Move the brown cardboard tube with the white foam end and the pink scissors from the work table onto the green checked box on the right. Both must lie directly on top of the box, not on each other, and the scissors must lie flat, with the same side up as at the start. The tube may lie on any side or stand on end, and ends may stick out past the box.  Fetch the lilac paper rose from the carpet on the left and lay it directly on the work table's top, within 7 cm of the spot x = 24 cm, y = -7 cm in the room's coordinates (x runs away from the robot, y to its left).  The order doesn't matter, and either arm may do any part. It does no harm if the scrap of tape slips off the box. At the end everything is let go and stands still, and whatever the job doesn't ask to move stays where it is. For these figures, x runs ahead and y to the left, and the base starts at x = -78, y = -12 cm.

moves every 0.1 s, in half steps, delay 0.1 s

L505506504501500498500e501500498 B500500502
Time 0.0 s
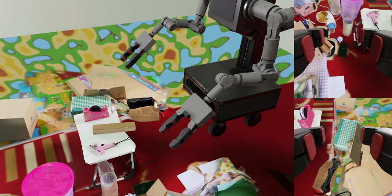C534 R456742732431567474463498593106e592687794 L530759534430565471462501593106e675689586 E500554

R496492500 L521522512507498492500e498498495
R496492500 L543548527514496482500e496498488
R498496499 L568568541517496472500e495496481
R498496499 L591578559521496467500e497496475
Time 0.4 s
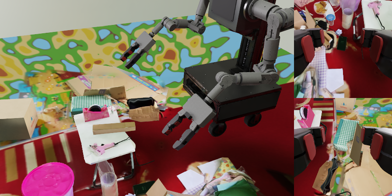C534 R456742732431567474463498593106e592687794 L537767539437573475461499592106e675689585 E500554

R497494501 L614580572522498461500e497494473
R498496499 L635576583521500457500e496494473
L650564584520502454500e496494471
L658548579518504453500e496492473
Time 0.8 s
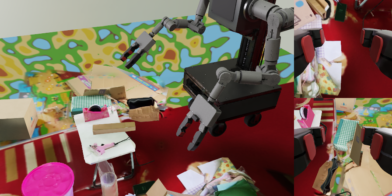C534 R456742732431567474463498593106e592687794 L559782552457589485460496592106e674688580 E500554

L654532568515504456500e495494474
L635516555510504463500e497494480
L605504539506506472500e498496484
L563500520505504482500e497496490
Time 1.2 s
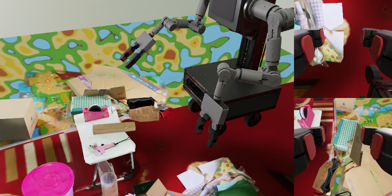C534 R456742732431567474463498593106e592687794 L591790567487599496463499593106e674687574 E500554

L523498507503500493500e497498497
hold
L496496500
L496498500
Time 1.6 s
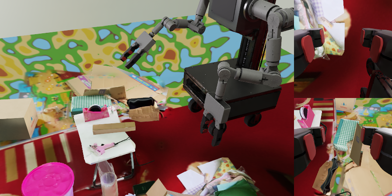C534 R456742732431567474463498593106e592687794 L599790570494600499465499594106e674686573 E500554

L496498500
hold
R502502501e500500500
R506506500497504497500e503500499
R513512501492510493500e504500495
